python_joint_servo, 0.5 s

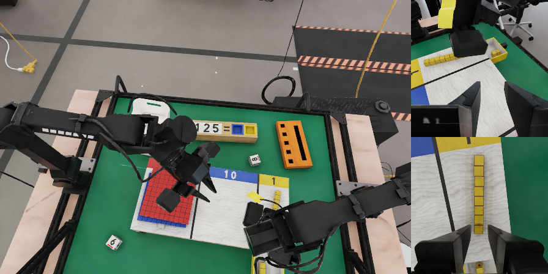R joints 23 102 83 -78 7 -55, -92 -175 127, 16 -4 -99, -21 -98 1, 23. L joints 3 90 75 -25 27 20, -58 15 243, -43 -70 -56, -86 51 1, 23. Camera -198 21 824, 45 3 -89, 9 -100 2
right.servo_j([0.400, 1.772, 1.450, -1.353, 0.122, -0.967])
right.gripper.move(0.023)
left.servo_j([0.051, 1.576, 1.312, -0.434, 0.478, 0.349])
left.gripper.move(0.023)

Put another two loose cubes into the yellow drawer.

right.servo_j([0.395, 1.787, 1.385, -1.275, 0.118, -0.965])
left.gripper.move(0.024)
